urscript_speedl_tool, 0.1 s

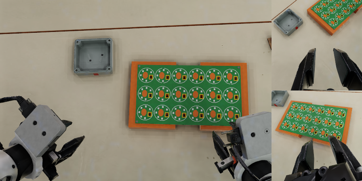R 101 600 87, -31 65 69, 89 -7 46, 29. L -154 572 85, 51 72 47, 69 -1 -73, 30. Camera 690, -8 96 26, 100 8 0

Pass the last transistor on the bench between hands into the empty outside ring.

speedl(in_tool([0.000, -0.018, -0.031, 0.27, 0.20, -0.52]), a=5) # right
rq_move(160) # right
speedl(in_tool([0.000, 0.000, 0.000, 0.00, 0.00, 0.00]), a=5) # left
rq_move(158) # left
